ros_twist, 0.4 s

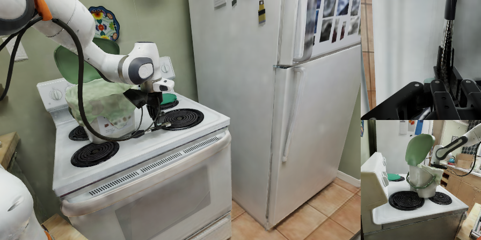R 559 81 48, 1 8 -100, 40 91 8, 16. Camera 8 -480 434, 71 56 -43, 56 -82 -13

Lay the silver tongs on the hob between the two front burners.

twist: {linear: {x: -0.009, y: 0.001, z: -0.038}, angular: {x: -0.01, y: 0.00, z: -0.01}}
gripper: {position: 0.000}
